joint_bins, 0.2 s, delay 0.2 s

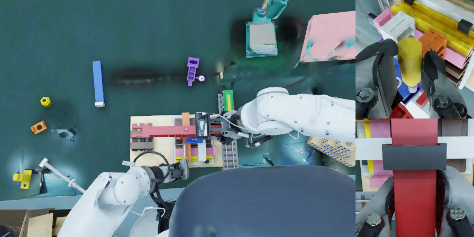R joints 16 -51 -41 -104 -16 -18 24, 366 -68 142, 3 51 -86, 100 -6 0, 28. L joints 92 -59 -58 -119 -157 -23 49, 267 30 110, 22 -67 -71, 11 74 -67, 18. Camera 170 52 1050, 26 -2 -97, -7 -100 0

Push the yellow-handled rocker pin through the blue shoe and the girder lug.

128 128 128 128 128 128 128 0 129 116 126 131 136 127 134 0
